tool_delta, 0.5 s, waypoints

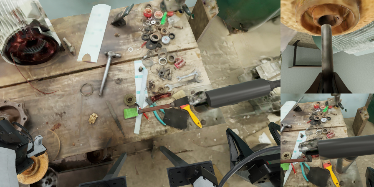R 246 341 -7, -13 55 82, 99 3 14, 98. L -482 632 -151, -49 67 -56, 75 -1 -66, 13. Camera 757, 0 97 23, 100 0 0

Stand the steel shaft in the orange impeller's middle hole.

L506500505500501501487
